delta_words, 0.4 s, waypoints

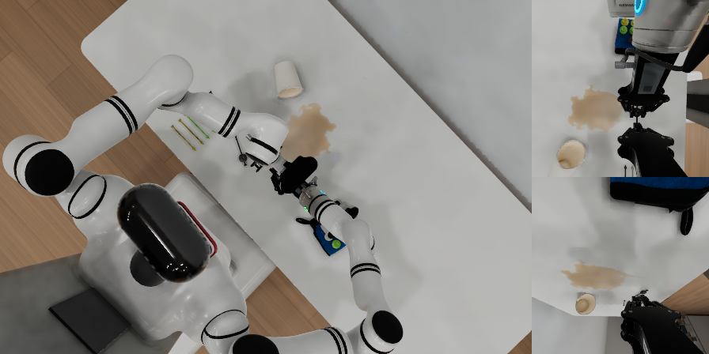R 27 1254 103, -51 68 52, -71 1 -71, 20. L -2 1258 130, 0 100 0, -71 0 -70, 2. Camera 1321, 0 100 7, 100 0 0

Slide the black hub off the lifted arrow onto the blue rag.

R right 69 up 2 near 56 cw 3 close 7 L left 6 away 10 cw 3 close 2
